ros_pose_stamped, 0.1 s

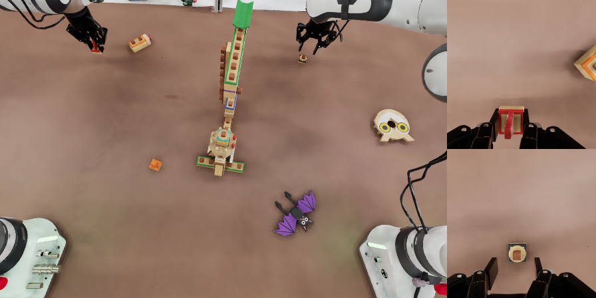R 721 -339 62, 0 0 -100, -26 -97 0, 52. L 691 468 59, 0 2 -100, -8 -100 -2, 31. Camera 5 1 790, 37 -2 -93, 2 -100 3
right_pose: {position: {x: 0.7214, y: -0.3388, z: 0.0623}, orientation: {x: -0.992, y: 0.129, z: -0.001, w: 0.002}}
right_gripper: {position: 0.0524}
left_pose: {position: {x: 0.6915, y: 0.4684, z: 0.0586}, orientation: {x: -0.999, y: 0.039, z: 0.002, w: 0.008}}
left_gripper: {position: 0.0311}

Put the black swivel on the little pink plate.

right_pose: {position: {x: 0.7214, y: -0.3390, z: 0.0625}, orientation: {x: -0.992, y: 0.129, z: -0.001, w: 0.002}}
right_gripper: {position: 0.0531}
left_pose: {position: {x: 0.7280, y: 0.4036, z: 0.0759}, orientation: {x: -0.977, y: 0.214, z: 0.002, w: 0.002}}
left_gripper: {position: 0.0002}
